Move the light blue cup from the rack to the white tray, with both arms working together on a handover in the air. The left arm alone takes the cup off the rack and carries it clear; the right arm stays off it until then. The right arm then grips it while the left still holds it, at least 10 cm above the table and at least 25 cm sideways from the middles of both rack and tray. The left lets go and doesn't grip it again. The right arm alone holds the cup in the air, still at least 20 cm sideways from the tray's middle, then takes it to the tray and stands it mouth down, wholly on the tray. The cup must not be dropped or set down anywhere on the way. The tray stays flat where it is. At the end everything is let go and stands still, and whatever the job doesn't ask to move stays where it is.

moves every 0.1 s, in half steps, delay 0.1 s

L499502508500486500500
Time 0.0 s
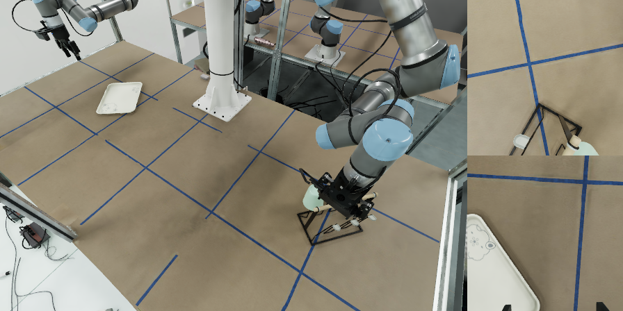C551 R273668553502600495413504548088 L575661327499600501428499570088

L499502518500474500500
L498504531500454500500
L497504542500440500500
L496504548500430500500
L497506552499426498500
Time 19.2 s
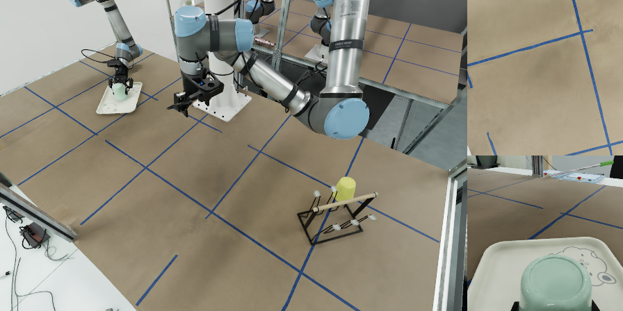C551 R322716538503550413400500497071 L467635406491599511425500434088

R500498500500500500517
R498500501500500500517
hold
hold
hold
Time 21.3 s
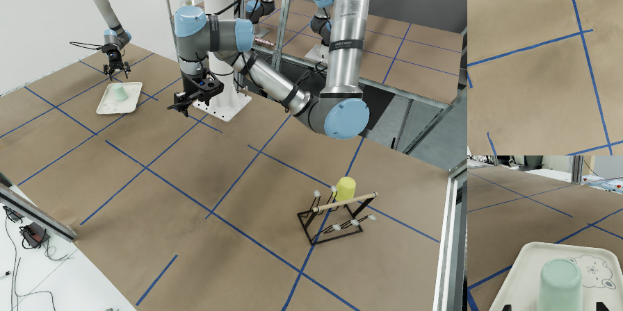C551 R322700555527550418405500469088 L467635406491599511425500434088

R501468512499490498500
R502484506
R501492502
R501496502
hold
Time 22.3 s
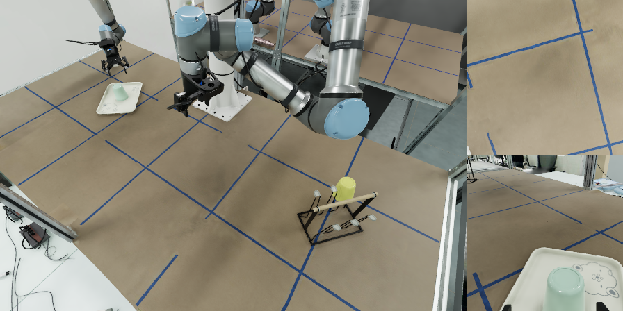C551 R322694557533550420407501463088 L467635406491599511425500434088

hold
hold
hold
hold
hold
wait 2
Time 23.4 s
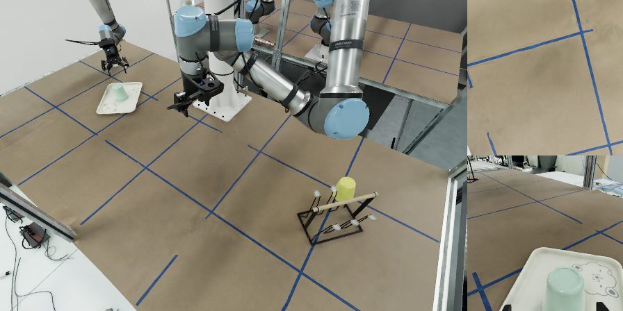C551 R322695557532550420407501463088 L467635406491599511425500434088

done
